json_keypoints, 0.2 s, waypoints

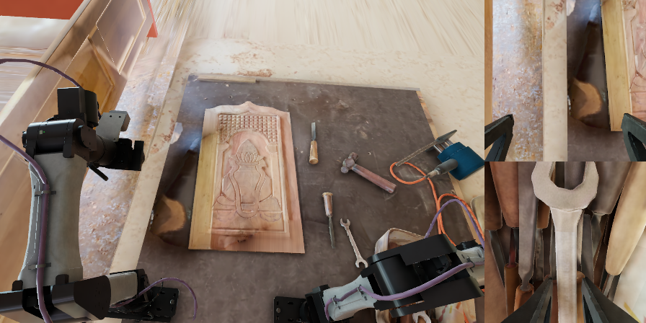R 87 -522 65, 2 -4 -100, -20 -98 3, 24. L 276 274 307, 47 0 -88, 0 -100 0, 90. Camera -90 -30 874, 55 2 -83, 7 -100 3
{"right": {"points": [83.8, -517.1, 184.4, 91.2, -499.9, 63.8, 82.3, -543.4, 65.2]}, "left": {"points": [219.5, 273.6, 412.8, 276.1, 218.9, 306.9, 275.6, 328.5, 306.8]}}

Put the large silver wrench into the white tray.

{"right": {"points": [84.3, -511.8, 178.9, 93.9, -503.1, 59.2, 90.2, -522.8, 59.2]}}
